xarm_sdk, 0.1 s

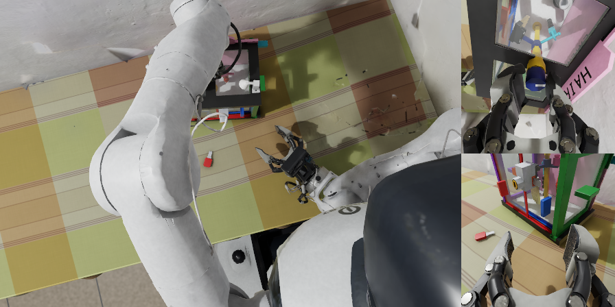R 315 55 92, 82 57 -3, 57 -82 0, 70. L 494 156 228, 0 0 -100, 99 16 0, 25. Camera 209 171 1185, 8 -1 -100, -25 -97 -1
right.set_servo_cartesian([315.3, 55.1, 91.8, 173.3, -88.1, 41.4])
right.set_gripper_position(493)
left.set_servo_cartesian([494.2, 155.7, 228.3, 179.8, -0.1, 99.5])
left.set_gripper_position(175)

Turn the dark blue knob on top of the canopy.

right.set_servo_cartesian([315.3, 55.1, 91.9, 174.4, -88.1, 40.3])
left.set_servo_cartesian([494.3, 156.3, 228.1, 179.9, -0.1, 104.7])
left.set_gripper_position(0)
